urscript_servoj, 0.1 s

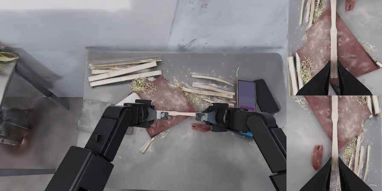R joints -59 15 52 -41 5 59 14, 618 -112 44, 32 40 -86, 94 -2 34, 17. L joints 63 -13 -63 35 -3 -54 -1, 624 89 37, 30 -48 -82, -94 2 -35, 17. Camera 409 103 764, 37 4 -93, 4 -100 -3
servoj([-1.0341, 0.2556, 0.9007, -0.7115, 0.0928, 1.0258, 0.2477]) # right
rq_move(211) # right
servoj([1.0911, -0.2249, -1.1019, 0.6028, -0.0550, -0.9403, -0.0200]) # left
rq_move(211) # left

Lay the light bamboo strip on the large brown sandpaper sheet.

servoj([-1.0396, 0.2327, 0.9209, -0.6637, 0.1216, 0.9931, 0.2113]) # right
rq_move(255) # right
servoj([1.1009, -0.2010, -1.1329, 0.5393, -0.0895, -0.9227, 0.0291]) # left
rq_move(255) # left
